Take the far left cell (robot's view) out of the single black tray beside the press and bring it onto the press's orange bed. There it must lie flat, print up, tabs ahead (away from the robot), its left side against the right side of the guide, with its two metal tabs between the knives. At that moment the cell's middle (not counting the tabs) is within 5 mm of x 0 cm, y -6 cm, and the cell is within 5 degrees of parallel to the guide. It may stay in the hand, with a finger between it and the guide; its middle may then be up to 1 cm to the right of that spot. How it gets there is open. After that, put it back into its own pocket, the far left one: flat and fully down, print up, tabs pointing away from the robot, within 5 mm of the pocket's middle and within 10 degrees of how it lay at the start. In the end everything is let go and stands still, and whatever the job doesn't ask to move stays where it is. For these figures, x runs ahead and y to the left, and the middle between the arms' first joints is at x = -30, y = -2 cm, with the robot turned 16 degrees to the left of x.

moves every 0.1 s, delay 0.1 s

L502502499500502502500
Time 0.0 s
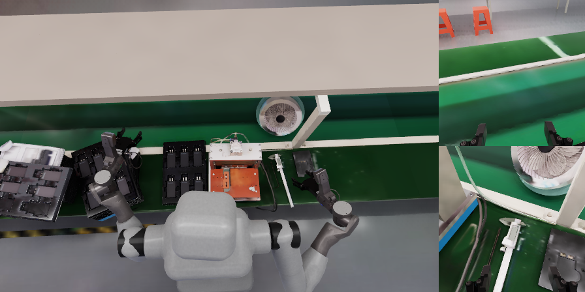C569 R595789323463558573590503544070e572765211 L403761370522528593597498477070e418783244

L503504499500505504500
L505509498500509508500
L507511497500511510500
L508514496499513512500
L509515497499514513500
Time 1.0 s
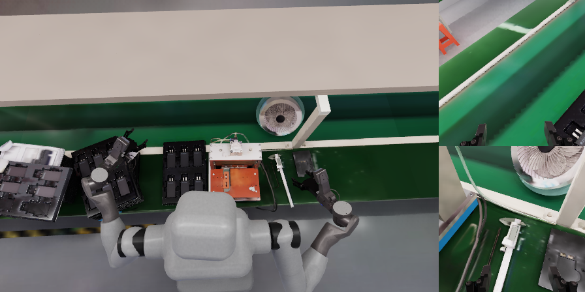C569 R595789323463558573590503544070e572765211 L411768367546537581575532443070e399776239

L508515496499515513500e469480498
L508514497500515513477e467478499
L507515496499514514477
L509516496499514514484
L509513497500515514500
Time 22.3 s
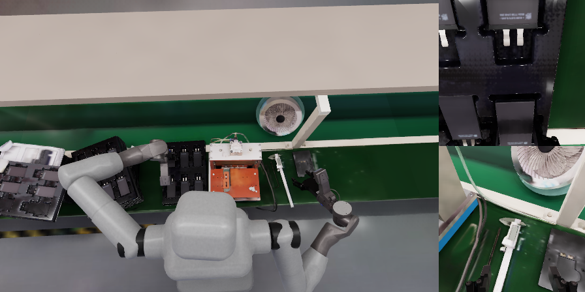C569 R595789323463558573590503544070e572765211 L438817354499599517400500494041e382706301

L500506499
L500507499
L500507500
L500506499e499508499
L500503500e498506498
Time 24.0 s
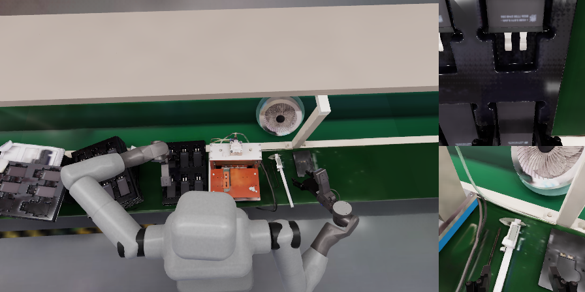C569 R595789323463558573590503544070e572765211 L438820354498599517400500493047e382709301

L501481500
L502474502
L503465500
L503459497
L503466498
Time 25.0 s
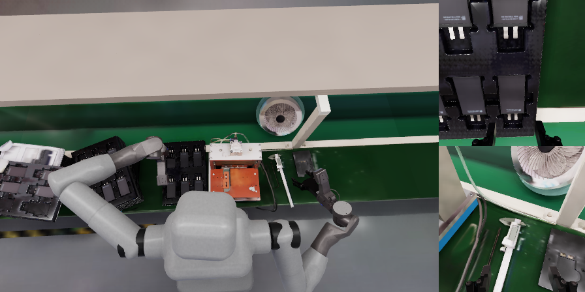C569 R595789323463558573590503544070e572765211 L437802351498599516400499493047e377703295

L502497501
L502497501
L501498502
L501499501
hold
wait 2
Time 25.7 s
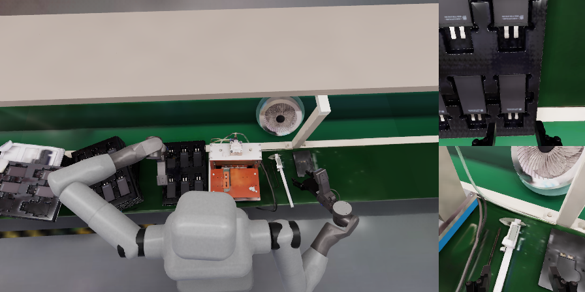C569 R595789323463558573590503544070e572765211 L437802351498599517400499493047e377703295

hold
hold
hold
hold
hold
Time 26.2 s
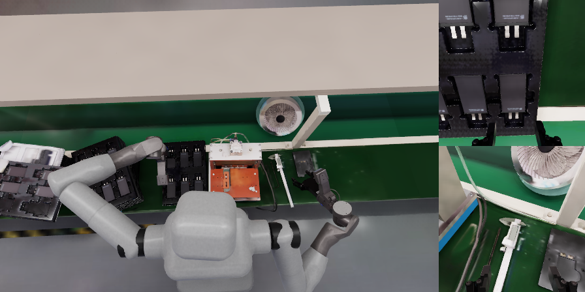C569 R595789323463558573590503544070e572765211 L438802351498599517400499493047e377703295

hold
hold
hold
hold
hold
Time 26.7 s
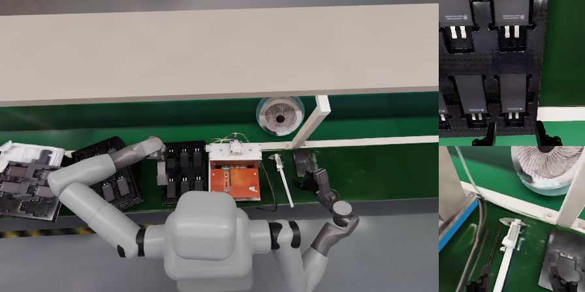C569 R595789323463558573590503544070e572765211 L438802351498599517400499493047e377703295

done
